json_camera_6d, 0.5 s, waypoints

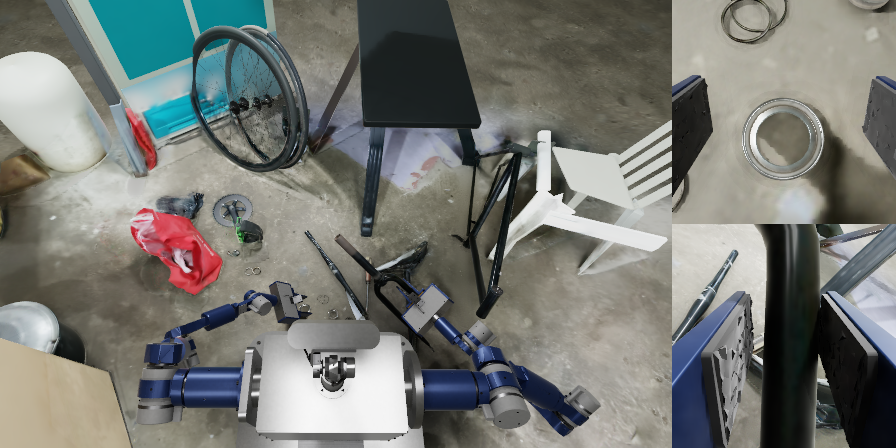R 238 218 1367, -46 -48 75, 66 -75 -6, 27. L -126 337 1600, 57 26 78, 31 81 -50, 66. Camera 1584, 2 -53 -85
{"right": {"position": [0.238, 0.218, 1.367], "rotation": [-0.589, -0.465, -0.661, 0.662, -0.746, -0.064], "gripper": 0.027}, "left": {"position": [-0.126, 0.337, 1.600], "rotation": [0.766, -0.520, -0.379, 0.306, 0.812, -0.496], "gripper": 0.066}}

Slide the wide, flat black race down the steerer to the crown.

{"right": {"position": [0.238, 0.218, 1.367], "rotation": [-0.587, -0.468, -0.660, 0.664, -0.745, -0.062], "gripper": 0.000}, "left": {"position": [-0.126, 0.340, 1.609], "rotation": [0.767, -0.520, -0.377, 0.306, 0.812, -0.498], "gripper": 0.064}}
